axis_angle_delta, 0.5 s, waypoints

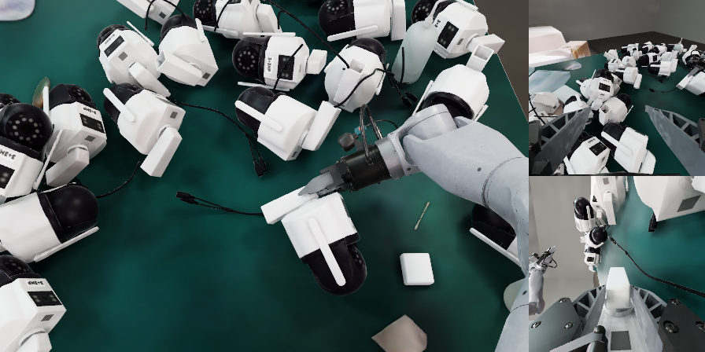R 404 -147 91, -16 90 -40, 23 -36 -90, 30. L 262 403 312, 77 -31 -55, -39 -92 -3, 83. Camera 95 -36 816, 44 -5 -90, -11 -99 0

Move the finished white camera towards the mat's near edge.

right position: -1.6 0.8 4.8; rotation: 0.95 -0.13 -0.28 0.9; gripper: 0.0
